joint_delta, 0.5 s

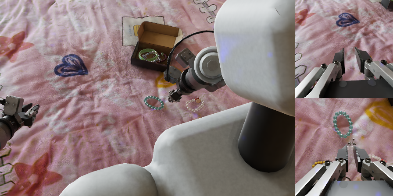R joints 24 48 -85 118 126 -22 52, 409 -49 84, 31 17 -94, 48 -88 0, 15. L joints -17 -1 83 -98 -72 0 17, 498 387 134, 68 -39 -62, -51 -86 0, 19. Camera -133 220 1021, 51 -17 -84, -33 -94 -1

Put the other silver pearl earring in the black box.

R513528518380491441420485 L500500500500500500500502
